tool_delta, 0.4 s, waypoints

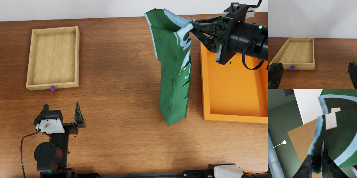R 123 398 301, -74 37 56, 8 88 -47, 12. L -251 711 221, -6 8 100, 100 -3 6, 101. Camera 903, -2 93 37, 100 2 0

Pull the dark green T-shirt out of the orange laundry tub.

R491501510499496499488 L501494500503497501460
